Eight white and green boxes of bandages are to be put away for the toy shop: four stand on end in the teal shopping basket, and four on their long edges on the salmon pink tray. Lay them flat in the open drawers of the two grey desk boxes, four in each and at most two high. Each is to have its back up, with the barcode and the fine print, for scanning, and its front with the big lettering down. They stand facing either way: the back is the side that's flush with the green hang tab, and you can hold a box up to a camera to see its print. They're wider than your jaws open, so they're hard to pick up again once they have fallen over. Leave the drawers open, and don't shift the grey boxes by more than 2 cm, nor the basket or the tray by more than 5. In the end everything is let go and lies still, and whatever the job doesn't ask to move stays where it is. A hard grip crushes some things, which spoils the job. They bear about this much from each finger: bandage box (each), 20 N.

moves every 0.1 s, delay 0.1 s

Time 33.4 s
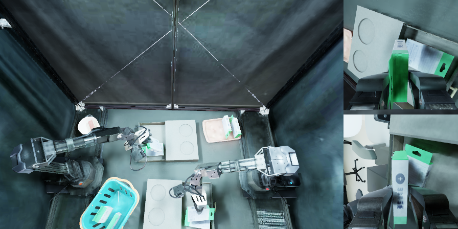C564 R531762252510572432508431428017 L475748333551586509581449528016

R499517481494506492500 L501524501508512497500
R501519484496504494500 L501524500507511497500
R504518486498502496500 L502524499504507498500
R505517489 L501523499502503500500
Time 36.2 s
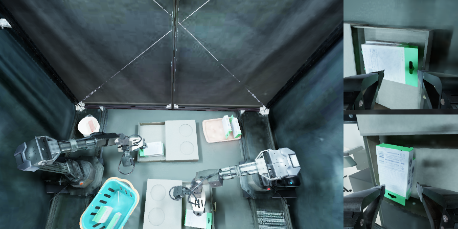C564 R533766256513587452494452412049 L463764332541591507591459505049

R494463505510498503500 L494458504502502512500
R493474504507499503500 L499470503502502507500
R493483502503499504500 L502483503502502502500
R494489501501500504500 L504491503
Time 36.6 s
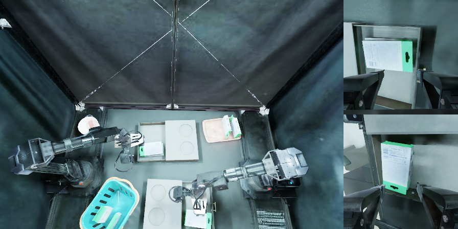C564 R533758258514591461495462408049 L460755332529596506596471504049

R494491500500500503500 L505492504
R493491500500501503500 L505492504
R494492500500501503500 L504493504
R495493500 L503495503
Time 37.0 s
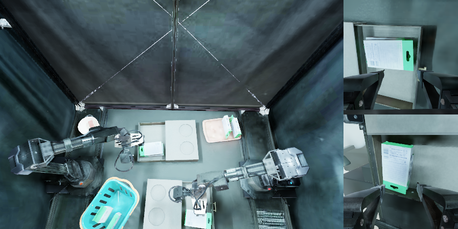C564 R532757258513592462496462408049 L460753333529596507596471504049

R496496500 L502496502
R497498500 L501498501
R498499500
hold
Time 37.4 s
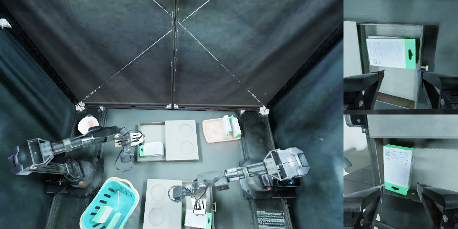C564 R531755258511592462496462408049 L461752333530595508595470504049

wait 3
R506500510501502499500 L496496493498495501500
R510500520501504498500 L493492486497491501500
R516502533502507496500 L490489477496488502500
R520504541503510494500 L487489471495486502500
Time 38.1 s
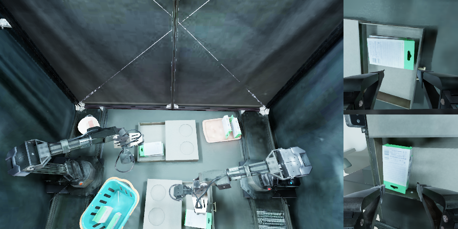C564 R532754261510592462494463407049 L459750331529595508595470512049

R518504536502509494500 L487493475495488502500
R519504535502508495495 L486495475496488503495
R522505537502509494495 L484495474495487504495
R520505536502509494500 L485497473495488503500
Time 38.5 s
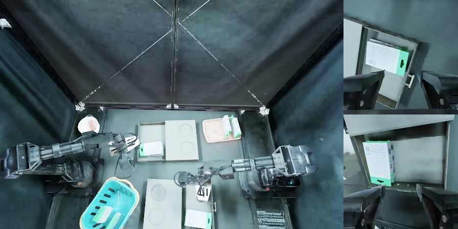C564 R538754273510593464484466407047 L455745322527596508591472530047

R521506537503509494490 L484498473495488503490
R522506538503509494495 L484498473495486504495
R522506535502509494495 L485499474496487504494
R522506536502509494495 L485499475496487504494
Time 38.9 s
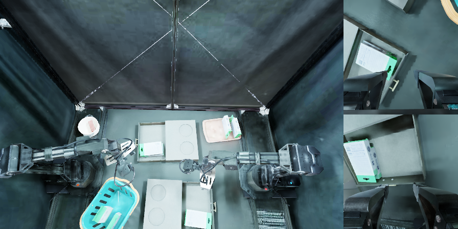C564 R543754286510594466473470409038 L451742313524597506585476547038

R523506537502509494500 L484500475496486504495
R522506534502508494500 L486500476496488503500
R523507535502509494500 L486501476496487503500
R523506536502509494500 L485501476496486504500
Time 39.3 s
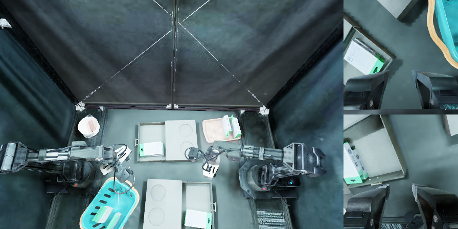C564 R549753298510594468462474411034 L446740304522598505575480563034

R521506533501508495500 L486502478497488504500
R522507533501509494500 L486502478497487504500
R523507534501510494500 L486501476497485504500
R521506528501508495500 L488502480498488504500
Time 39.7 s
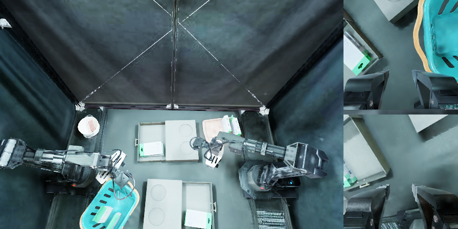C564 R555753310510595470452478415034 L442739296518598503562486577034

R522507530501509494500 L488501479498488503500
R523507532501510494500 L488499478497484503500
R519506526501508495500 L491500482498488503500
R519506529501509495500 L491500481498488503500
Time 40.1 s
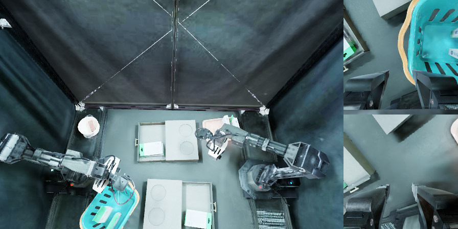C564 R561754321510596472443483420034 L437738288514599502547492588034

R520507531501510495500 L491499478498484502500
R516506526501508496500 L493499482498488501500
R516506528501509496500 L493499482498488502500
R517506530501510495500 L492499480498483503500
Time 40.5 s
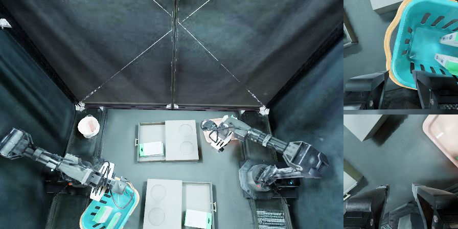C564 R566754330510596474434487426034 L433738280512599500530496595034

R520507536502513495500 L489500475498481503500
R521507538503514495500 L489501474498481503500
R519507536503514496500 L490502476498480503500
R519507534503514496500 L490502477498479503500
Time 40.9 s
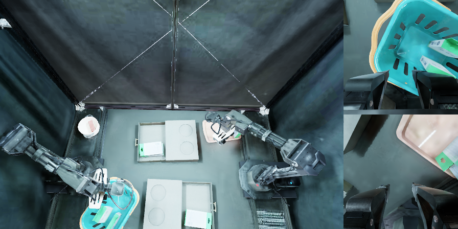C564 R572755342510597477425493435034 L429737271509600498505501600034

R518507533503514496500 L490503478498479503500
R518507532503514496500 L491503478498480503500
R517508530502514496500 L492504479499480503500
R517508528502514496500 L492505480499480503500
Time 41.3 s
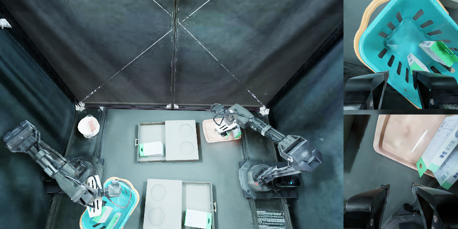C564 R577755352510598481415498447034 L425737263506600496476505597034

R516508526503514497500 L492506481499480504500
R516508525503514497500 L492506482499480504500
R515509524503514497500 L493507484500479503500
R514509523503514497500 L493507485500479503500
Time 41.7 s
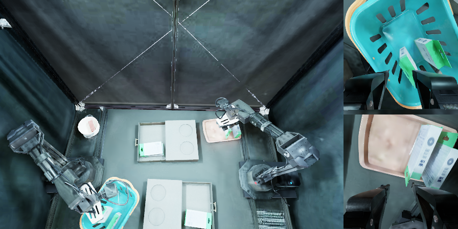C564 R582756361509598484408503462034 L422738256503600495450506586034

R513509520503514498500 L494508486500480503500
R512508518503513498500 L495508488500481503500
R510508513501509498500 L497506492501487502500
R509508510501508498500 L498506493501488502500
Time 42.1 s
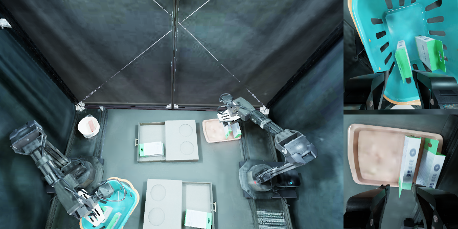C564 R585758367509599488403506476034 L420740251501600494430505571034

R509508509501508499500 L498507494501488502500
R509507509501508499500 L497507494501488502500
R510507509500507498500 L497507494501489502500
R509508509500506498500 L497508495501490502500
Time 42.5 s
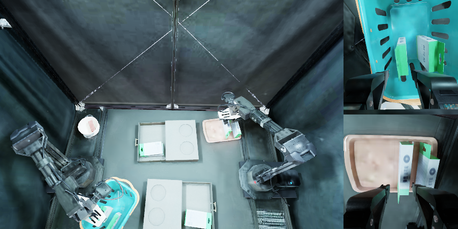C564 R586759370508599490402506484034 L420741248500600493419504559034

R508508507500504498500 L497508497502493502500
R507507506500503499500 L497508497502496502500
R507507504 L497508498502498501500
R507506503 L498507499
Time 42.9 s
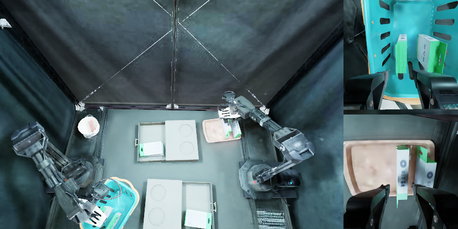C564 R587759372508599491401507487034 L420742246500600493414503551034

R507505503 L498507501
R506505502 L499507502
R505505501 L499506503
R505505501 L498506503503500502500
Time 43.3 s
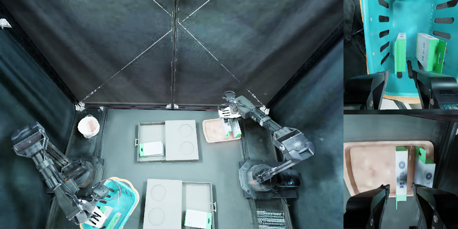C564 R588760372508599491401507487034 L420742245500600492414504551034

R505505501 L498506503
R505503501 L499505503
R503502501 L499504503
L499502502
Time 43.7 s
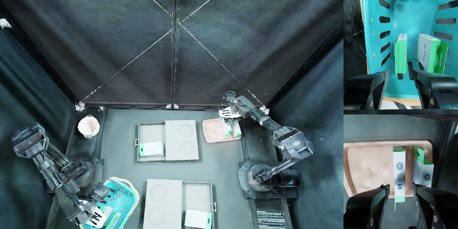C564 R589761372509599490401508488034 L419743246499600494414502551034

hold
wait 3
R500506499 L500509500
R499511500 L502518500
R500517499 L503526499
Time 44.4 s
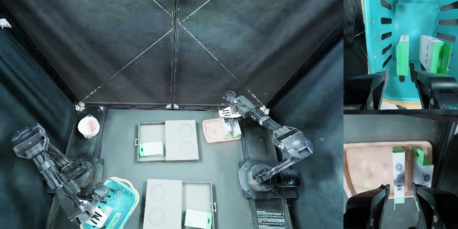C564 R589761373509599490401508488034 L419746246498600495414501551034

R501521497 L503530499
R501521495 L503529500
R501520495 L503528500
R501517496 L503524500
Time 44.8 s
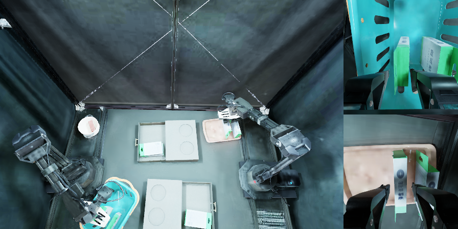C564 R588767374508599491401507488034 L419756246498600495414501551034

R501516495 L503521500
R501512495 L503514500
R501510494 L503509500
R501507494 L503504501
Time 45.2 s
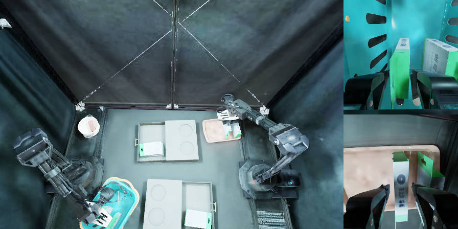C564 R588771374508599491401507489034 L420762245498600495414501551034

R501506494 L502503502
R501505494499499499495 L502501501499500499495
R501504495499499500495 L502500501499500499495
R501503495499499500490 L502500501499500500490
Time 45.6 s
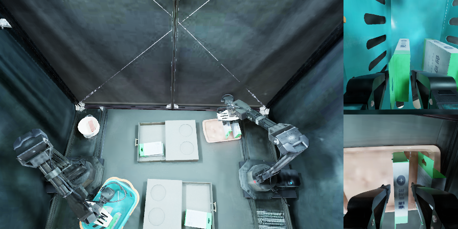C564 R589771374509599491401508488031 L420763246499600495414501551031

R500503494499499500490 L502499501499500500490
R501503496499500500490 L502499501500500500490
R500501498499500500490 L500499500500500500490
R500501499499500500490 L500499499500500500490
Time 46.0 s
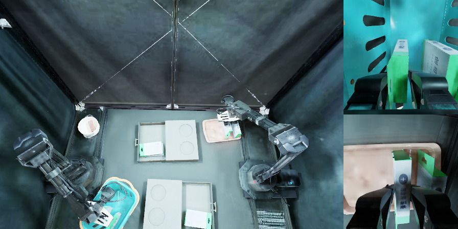C564 R589772373509599490401508488018 L420763246499600495414502551018

R500501499499500500491 L500499499500500500491
R500500499500500500495 L500499499500500500492
R500500500500500500495 L500499500500500500495
R500501499500500500495 L500499500500500500495
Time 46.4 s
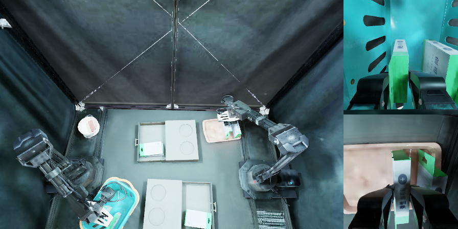C564 R589772372509599490401508488017 L420763246499600495414502551016

R501494500500500500505 L500488499499500500505
R500487499 L501478499
R500477500 L502463499
R498468503 L503454499
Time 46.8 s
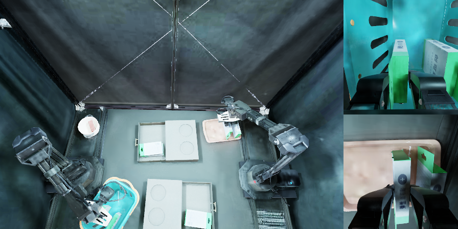C564 R590771371510599488401508488017 L420759246498600495414501551016

R498462506 L503446499
R498459506 L502442498
R497460505 L502444498
R498461505 L502446499
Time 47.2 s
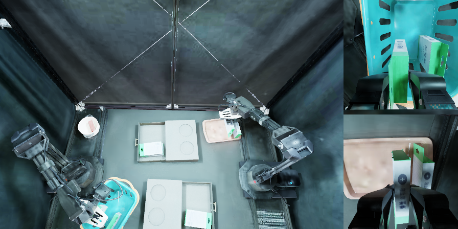C564 R589761371510599488401508488017 L420741246498600495414501552016

R499466505 L502453499
R499470506 L502460498
R498479505 L502476498
R498486505 L502488498
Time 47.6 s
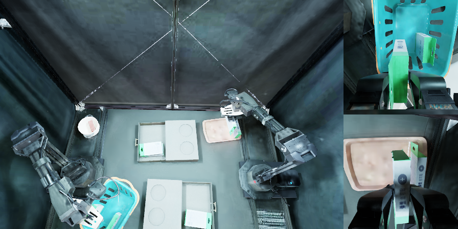C564 R589752371510599487401508488017 L420727246498600495414501552016

R498490505 L502495498
R499491506503500501500 L503496498
R498491505 L502496498
R499493504 L502498499
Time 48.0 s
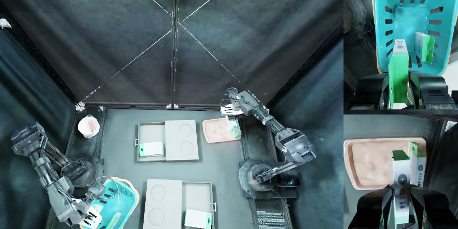C564 R589751372510599488401508488017 L420725246498600494414501552016

R499496503
R500498501
hold
hold
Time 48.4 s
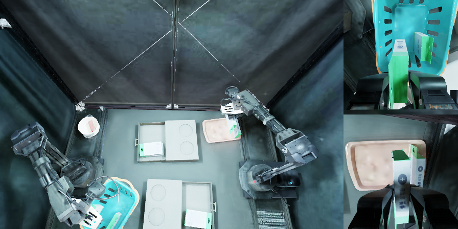C564 R589749372509599490401508488017 L420724246499600494414502551016

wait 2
R496501493498498500500 L504499508501504499500
R492500486497495500500 L508497515501508498500
R486501476495491501500 L513495527501513496500
R481503467493488501500 L515494534501516496500
R479505461491487501500 L516496539502517496500
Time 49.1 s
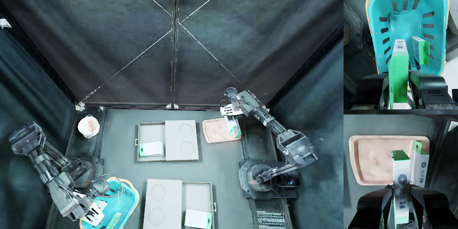C564 R586748368508599488402506482017 L424723251501600494422505563016

R480505460491487500500 L515499541503518496500
R486505471493491500500 L509501528502512498500
R486505470493491500500 L509502529502511498500
R485506467492490501500 L511502532503516497500
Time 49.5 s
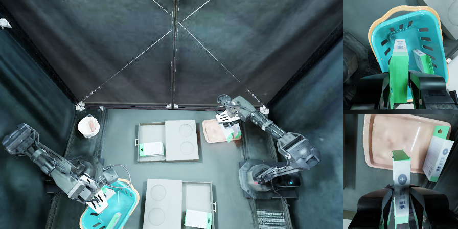C564 R580749358509598481405503470017 L429721264505600495437507577017

R487505472494491501500 L509502526502511498500
R486505469493490501500 L510503528503511498500
R485506466492490501500 L512504531503516497500
R488506471494492500500 L510503526502511498500
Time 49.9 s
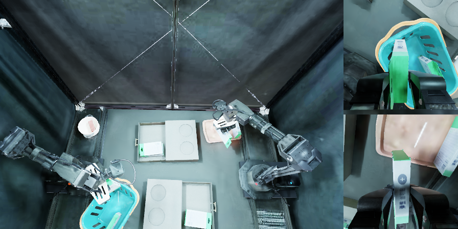C564 R574749350509597476408499460017 L433720274508600496453507588017

R487506470494491501500 L510504528503511498500
R485507466492489501500 L511504531503516497500
R488506471493491501500 L509504525502511498500
R487506469493490501500 L510505527502510498500
